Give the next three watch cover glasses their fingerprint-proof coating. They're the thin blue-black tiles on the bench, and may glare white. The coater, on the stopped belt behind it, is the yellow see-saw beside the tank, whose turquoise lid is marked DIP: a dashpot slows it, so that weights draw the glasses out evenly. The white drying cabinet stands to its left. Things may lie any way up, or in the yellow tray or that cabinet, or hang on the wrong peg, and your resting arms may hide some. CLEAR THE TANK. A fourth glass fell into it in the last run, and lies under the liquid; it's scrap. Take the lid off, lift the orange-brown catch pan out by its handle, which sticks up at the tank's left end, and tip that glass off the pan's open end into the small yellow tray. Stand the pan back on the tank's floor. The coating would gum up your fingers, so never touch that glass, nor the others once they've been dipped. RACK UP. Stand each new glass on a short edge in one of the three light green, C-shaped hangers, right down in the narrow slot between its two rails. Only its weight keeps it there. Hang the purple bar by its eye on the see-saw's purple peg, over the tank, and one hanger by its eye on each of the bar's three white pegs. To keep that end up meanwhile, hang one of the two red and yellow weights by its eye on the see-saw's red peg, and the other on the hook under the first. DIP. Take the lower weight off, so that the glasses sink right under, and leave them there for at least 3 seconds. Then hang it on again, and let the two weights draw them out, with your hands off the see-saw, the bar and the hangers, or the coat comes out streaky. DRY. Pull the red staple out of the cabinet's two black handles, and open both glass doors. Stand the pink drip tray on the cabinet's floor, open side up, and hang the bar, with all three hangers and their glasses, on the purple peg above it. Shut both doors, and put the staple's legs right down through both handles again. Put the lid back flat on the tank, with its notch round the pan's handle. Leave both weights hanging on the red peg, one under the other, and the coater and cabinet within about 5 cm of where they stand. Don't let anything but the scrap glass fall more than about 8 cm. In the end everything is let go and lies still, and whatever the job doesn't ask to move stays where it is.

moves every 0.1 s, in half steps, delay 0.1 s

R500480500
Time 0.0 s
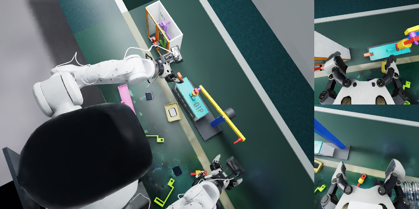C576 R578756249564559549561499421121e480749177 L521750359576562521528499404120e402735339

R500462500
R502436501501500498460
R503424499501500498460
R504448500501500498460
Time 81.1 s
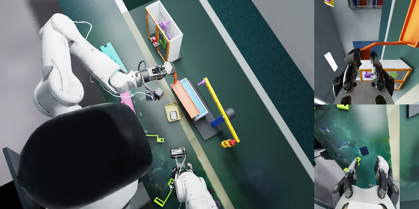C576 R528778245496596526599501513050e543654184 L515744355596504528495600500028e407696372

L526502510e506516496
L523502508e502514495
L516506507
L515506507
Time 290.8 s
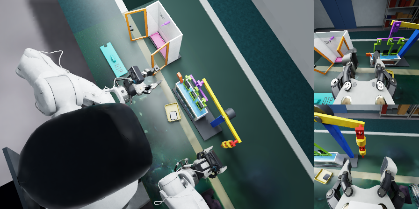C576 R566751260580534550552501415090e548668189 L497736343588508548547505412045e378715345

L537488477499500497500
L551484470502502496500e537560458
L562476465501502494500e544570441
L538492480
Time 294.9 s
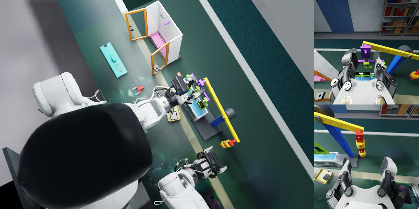C576 R566751260580534550553501415090e548668189 L539726331588502547547502411045e414746307

L502498501500500500460
L500498500500500500468
L500498500500500500474
L500498500500500500474
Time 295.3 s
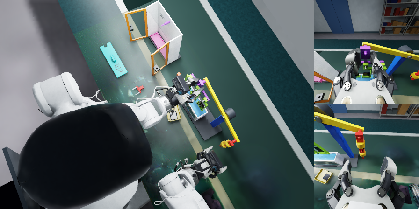C576 R566751260580534550553501415090e548668189 L540726331589502546546502411026e414746308

L500498500500500500474
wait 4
L496496498
L491494496
L493494497
L492498494
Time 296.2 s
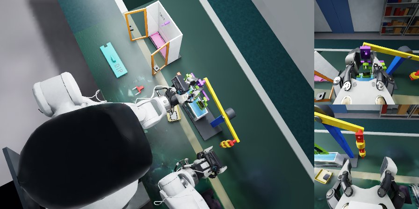C576 R566751260580534550553501415090e548668189 L539725331588502547547502412026e414746307

L488500492
L486500492
L490500493
L488500492
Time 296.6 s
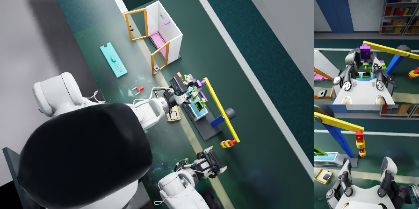C576 R566751260580534550553501415090e548668189 L537725330588502547547502411026e412746307

L486500492
L487500490
L491500491
L495500496
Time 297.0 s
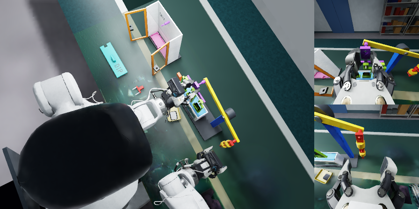C576 R566751260580534550553501415090e548668189 L535726328588502547547502412026e410745307

hold
hold
hold
L473502492
L447506482
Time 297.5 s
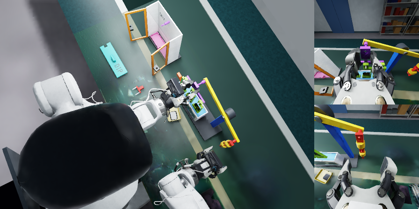C576 R566751260580534550553501415090e548668189 L533725328588502547547502412026e408745307

L435518492
L433528507
L445526514e435474492
L444526516499498502490e436470486
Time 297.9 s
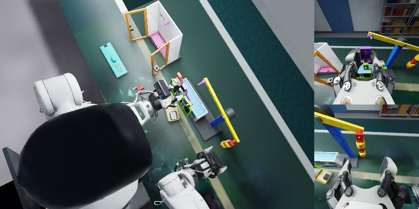C576 R566751260580534550553501415090e548668189 L521729327589501546546501411026e395741308

L436528519
L444528516501498503490
L444526516
L439526518499498502490
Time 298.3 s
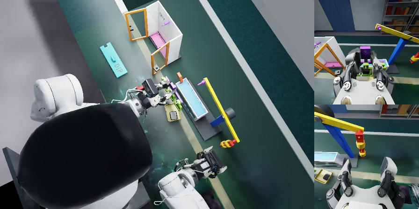C576 R566751260580534550553501415090e548668189 L510733330588502547547501412026e383734307

L444526516e450460490
L447522524e453458492
L442524535500498500490
L450520532
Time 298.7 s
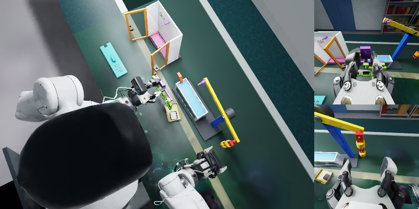C576 R566751260580534550553501415090e548668189 L499738335588502548548500412026e372726307

L458518540
L458514553
L462508549
L464508550
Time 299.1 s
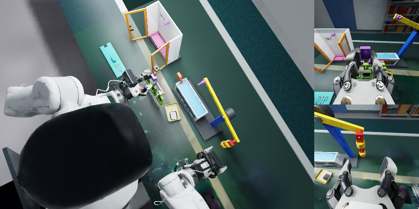C576 R566751260580534550553501415090e548668189 L490741343588502548548500412026e366718310

L463508558
L467508553
L466508555
L464508560
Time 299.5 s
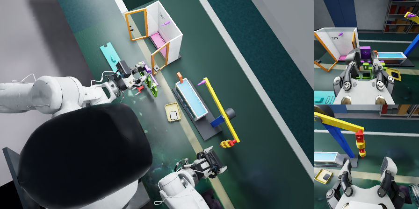C576 R566751260580534550553501415090e548668189 L484742353588502548548500412026e362712312

L466508555
L467508553
L463508558
L466508555
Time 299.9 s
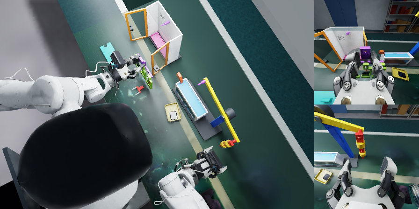C576 R566751260580534550553501415090e548668189 L477743364588502548548500412026e360708314

L466508555
L462506560e493478521
L464508554e495480522
L472508556
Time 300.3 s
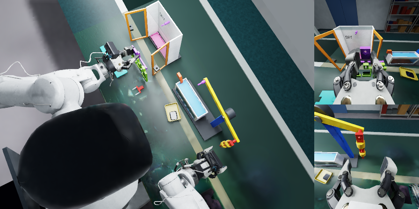C576 R566751260580534550553501415090e548668189 L470744375588502548548500412026e358704317

L476508566
L479506561
L508502554
L536502556
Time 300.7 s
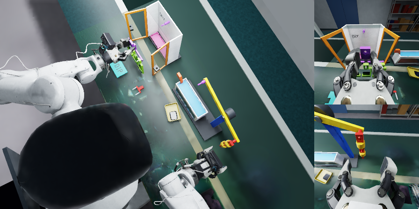C576 R566751260580534550553501415090e548668189 L466746387587503548548501412026e359704321

L537498548
L546498539
L558502537
L554498531
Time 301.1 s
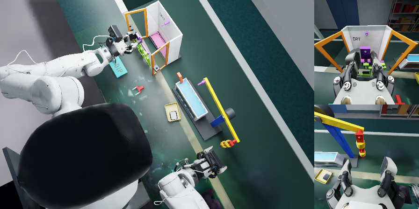C576 R566751260580534550553501415090e548668189 L475746395588503548548501412026e364709329

L554496531e537520545
L555500534e538518546
L552498530
L529498518
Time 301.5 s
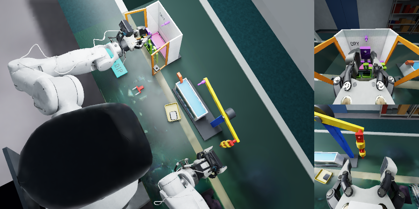C576 R566751260580534550553501415090e548668189 L486746402588502548548501412026e372714337

L524498515
L525502518
L527500519
L522500514
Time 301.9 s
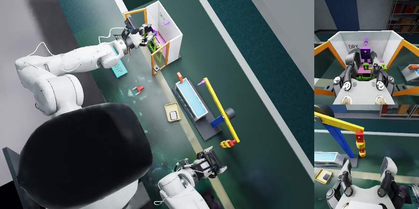C576 R566751260580534550553501415090e548668189 L491746405588502548548501412026e376716340

L517498512
L513500510
L513500510
L513500510
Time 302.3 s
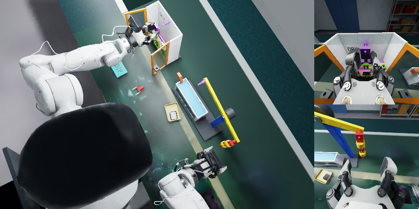C576 R566751260580534550553501415090e548668189 L495746407588502548548501412026e379718342

L513500510
L507500508
L502500505
hold
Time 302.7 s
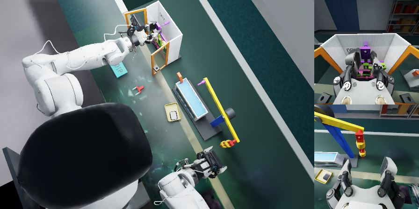C576 R566751260580534550553501415090e548668189 L496746408588502548548501412026e381719343

hold
hold
hold
hold
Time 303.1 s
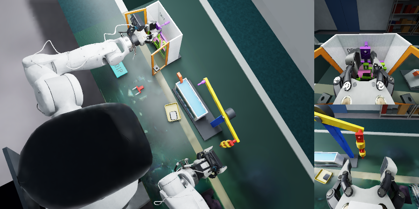C576 R566751260580534550553501415090e548668189 L496746408588502548548501412026e381719343

hold
hold
hold
hold
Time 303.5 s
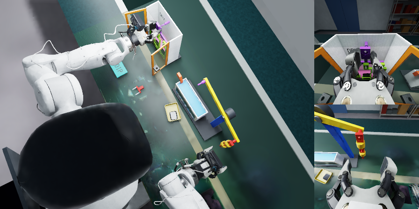C576 R566751260580534550553501415090e548668189 L496746408588502548548501412026e381719343

hold
hold
hold
hold
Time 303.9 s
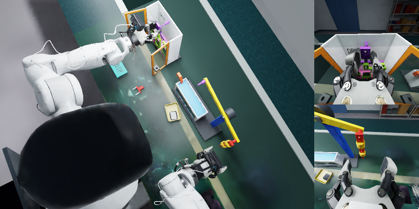C576 R566751260580534550553501415090e548668189 L496746408588502548548501412026e381719343

hold
hold
hold
hold
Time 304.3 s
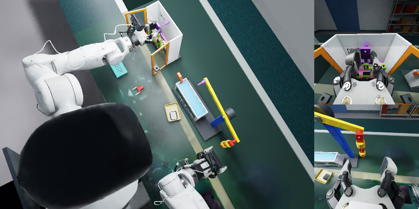C576 R566751260580534550553501415090e548668189 L496746408588502548548501412026e381719343

hold
hold
hold
hold
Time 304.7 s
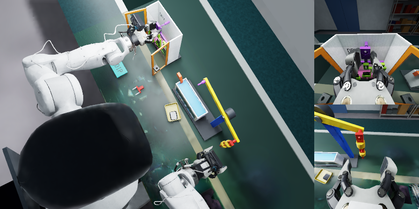C576 R566751260580534550553501415090e548668189 L496746408588502548548501412026e381719343

hold
hold
L506502501
L513504501497498501490
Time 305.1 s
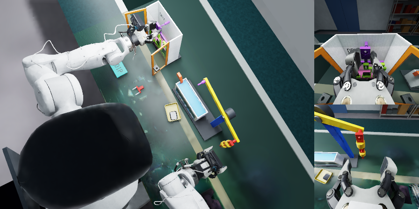C576 R566751260580534550553501415090e548668189 L497746408588502548548501412026e381719343

L511504501
L508502502
L511502505
L508502506
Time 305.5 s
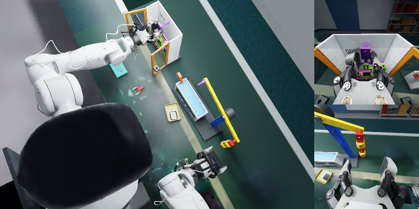C576 R566751260580534550553501415090e548668189 L499747409587503549549500413026e383720344

L508502506
L510504507
L509502504
L509500504
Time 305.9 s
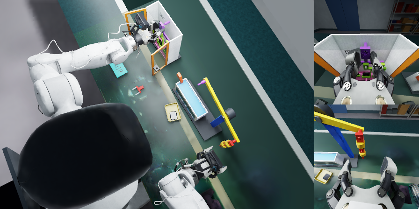C576 R566751260580534550553501415090e548668189 L501748410587503549549500413026e385721345

L510500507
L512500508
L509502504
L505502502
